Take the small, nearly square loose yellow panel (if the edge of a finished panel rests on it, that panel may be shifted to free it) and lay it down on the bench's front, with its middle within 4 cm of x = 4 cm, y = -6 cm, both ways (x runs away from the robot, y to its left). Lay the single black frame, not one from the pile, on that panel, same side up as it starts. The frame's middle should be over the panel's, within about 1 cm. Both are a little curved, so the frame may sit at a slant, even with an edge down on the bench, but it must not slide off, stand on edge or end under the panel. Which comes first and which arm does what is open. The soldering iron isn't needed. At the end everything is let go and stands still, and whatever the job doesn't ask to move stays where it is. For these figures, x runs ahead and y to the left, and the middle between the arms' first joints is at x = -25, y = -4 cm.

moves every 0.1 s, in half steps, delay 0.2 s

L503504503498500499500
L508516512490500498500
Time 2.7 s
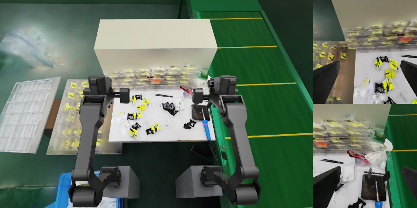C560 R563665363496564577600500505087 L453664361499563578600503499085

L518532526482502495500
L527548536474502494500
L535564543466502493500
L543578544460502493500
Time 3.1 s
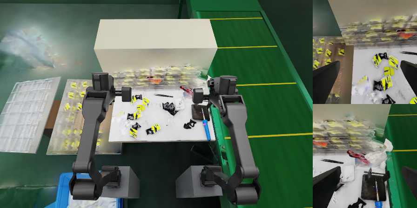C560 R563665363496564577600500505087 L455669365500570572600502498085

L548592542455502493500
L553602540454500497500
L556610532453500499500
L555614524452500501500
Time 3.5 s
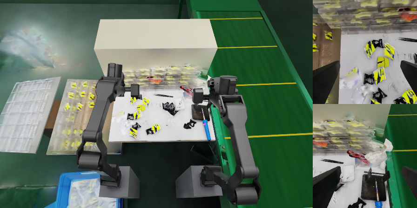C560 R563665363496564577600500505087 L464686373504587549600497498085

L551612513454498503500
L547604505459498506500
L544594498464500505500
L534578494470500506500
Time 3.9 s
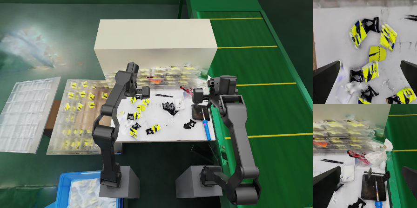C560 R563665363496564577600500505087 L475709377502598518600498499085

L524558492476498506500
L515534495488498504500
L507512498
hold
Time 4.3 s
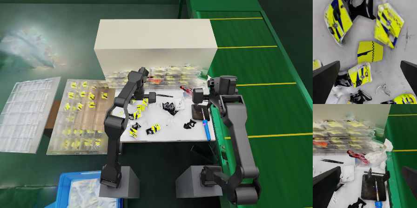C560 R563665363496564577600500505087 L481723375498600499600502500085

hold
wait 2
L498512499500500500495
L498520499500498500495
L501526498500498500492
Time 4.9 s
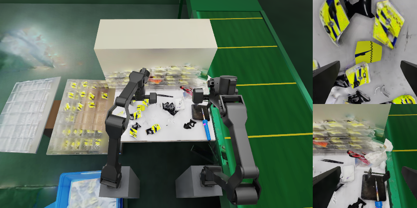C560 R563665363496564577600500505087 L481725375498600498600502500084

L499526497500496500492
L500526500500498500495
L500524500500500500496
L500520500500500500493
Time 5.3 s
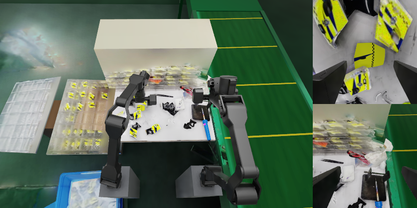C560 R563665363496564577600500505087 L481730375498600498600503501068

L500516500
L500510500500500500505
L500506500
L500504500500500500495
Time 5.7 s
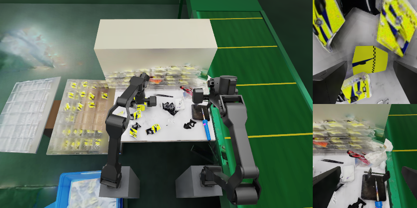C560 R563665363496564577600500505087 L481733375498600498600503502064

L500500500500500500492
L500500500500500500492
L500500500500500500492
L500500500500500500495
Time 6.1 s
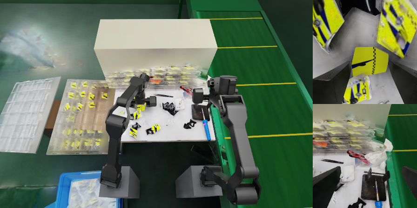C560 R563665363496564577600500505087 L481734375498600498600502502053

L500500500500500500492
L500500500500500500495
L500500500500500500495
L499500504500500500506
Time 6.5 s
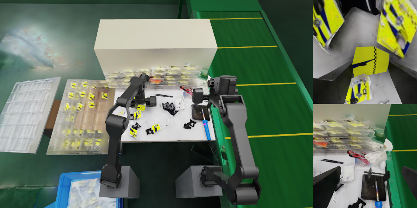C560 R563665363496564577600500505087 L481734375498600498600502502047

L496498509
L496494511
L495490513
L497486507
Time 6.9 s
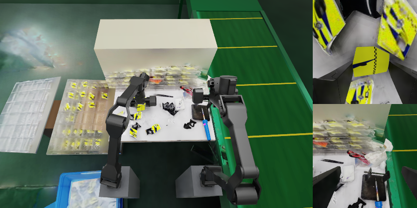C560 R563665363496564577600500505087 L481733376498600498600502502047

L500482506
L501478503
L501474503
L500474500
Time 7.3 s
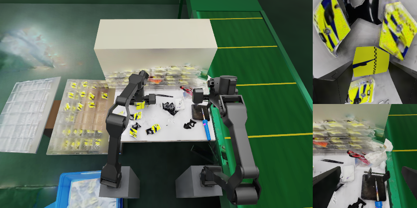C560 R563665363496564577600500505087 L480731377498600498600502502047

L499470502
L500482500
L502492501
hold
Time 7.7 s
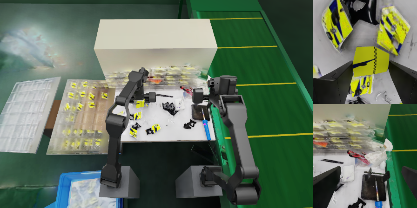C560 R563665363496564577600500505087 L480726377498600498600502502047

hold
L507498498500504500500
L528500487500520500500
L558500471500542500500
L583500453500560500500
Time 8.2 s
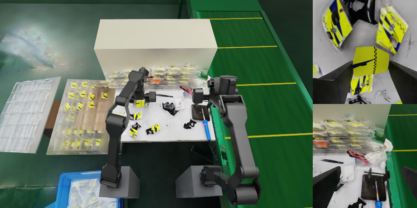C560 R563665363496564577600500505087 L481726377498600498600502499047

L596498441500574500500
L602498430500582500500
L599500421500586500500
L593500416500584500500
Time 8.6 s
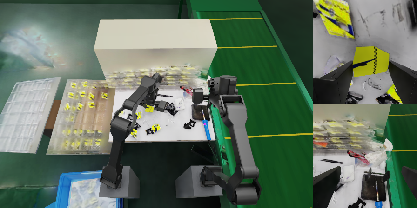C560 R563665363496564577600500505087 L498726366497600498590502457047

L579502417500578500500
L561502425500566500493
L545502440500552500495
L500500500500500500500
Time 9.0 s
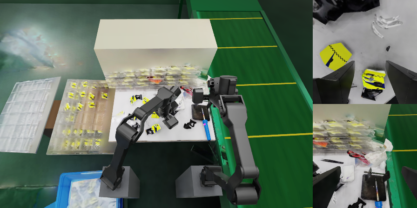C560 R563665363496564577600500505087 L514726349497600499553500415040

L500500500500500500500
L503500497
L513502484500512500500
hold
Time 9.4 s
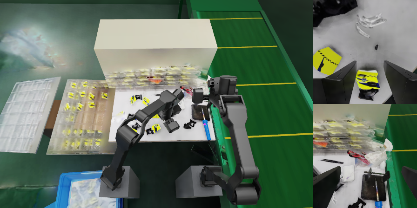C560 R563665363496564577600500505087 L517726346497600499544501410038

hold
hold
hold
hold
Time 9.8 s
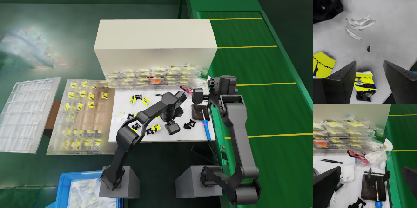C560 R563665363496564577600500505087 L518726344497600499541501409038

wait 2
L496500505500494500500
L489500517498480499500
L481498531500460500500
L472498545500442500500
L465500551500432500500
L460500553500428500500
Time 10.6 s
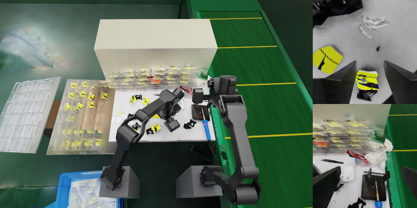C560 R563665363496564577600500505087 L515726349497600499557501418038

L461500551500430500500
L463500546500438500500
L469500535500452500500
L479500522500470500500
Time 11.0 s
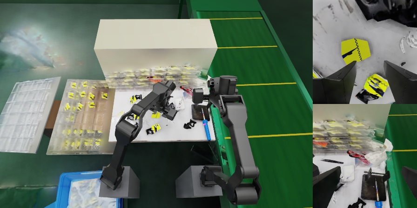C560 R563665363496564577600500505087 L508726360497600499589502455038

L493500508500488500500
hold
hold
hold
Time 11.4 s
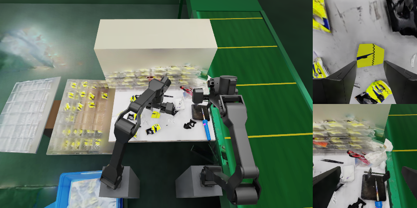C560 R563665363496564577600500505087 L504725364497600499596503472038

hold
L502510501500500500512
L502518501500498500512
L503524499500498500520
L503524499500500500512
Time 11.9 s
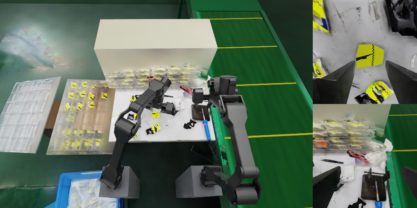C560 R563665363496564577600500505087 L505726364497600499596502472047

L501524498500500500508
L501524498
L501514498
L501510498
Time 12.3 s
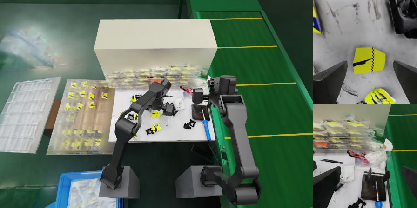C560 R563665363496564577600500505087 L505731364497600499596502472064

L500510500
L500510500
L498508499
L498502499500500500495
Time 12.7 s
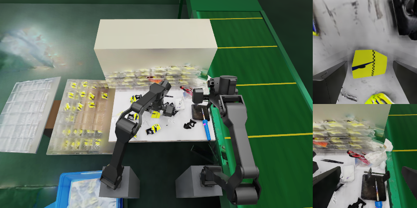C560 R563665363496564577600500505087 L505733364497600499596502472064

L501502498498500499495
L501502498497500501492
L500500500500500500492
L500500500500500500495
